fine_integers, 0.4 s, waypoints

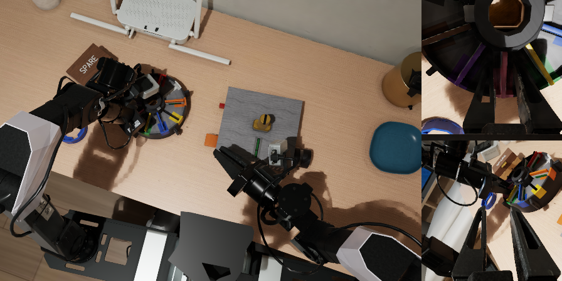R 244 29 182, 51 85 -10, 51 -39 -77, 22. L 316 252 55, 22 -17 -96, -62 -79 0, 20. Camera 99 21 929, 22 5 -98, 21 -98 0
24405,2949,18233,-17511,-1348,-9170,2196,31607,25160,5545,28567,-9854,4088,1986

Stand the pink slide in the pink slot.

24425,2921,18223,-17512,-1351,-9166,2242,31489,25107,6568,28615,-9754,3976,2026
